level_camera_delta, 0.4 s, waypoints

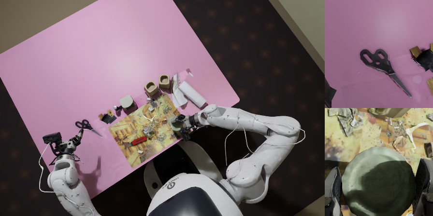R 76 1105 32, -78 58 -22, -50 -38 77, 79. L -480 970 -4, -21 54 81, 96 -3 26, 120. Camera 1202, 0 99 12, 100 0 0

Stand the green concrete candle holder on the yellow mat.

R506520490465498478459
